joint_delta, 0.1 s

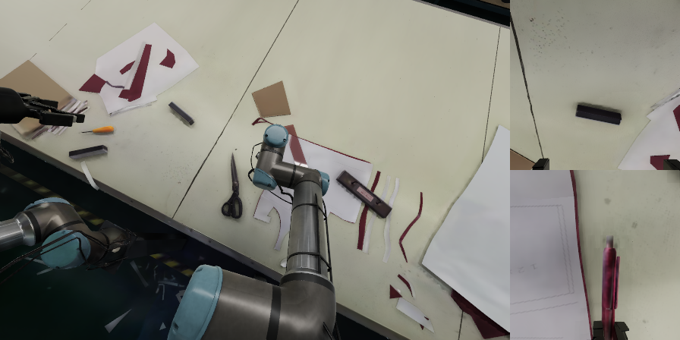R joints 100 -62 98 -126 -90 17, 583 -114 55, 0 0 -100, 12 99 0, 11. L joints 71 -127 111 -103 -81 -15, 372 409 438, 51 -1 -86, 2 100 0, 88. Camera 294 -178 920, 28 13 -95, 42 -91 0

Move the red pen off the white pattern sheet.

R540540485474500481489 L500500500500500500501
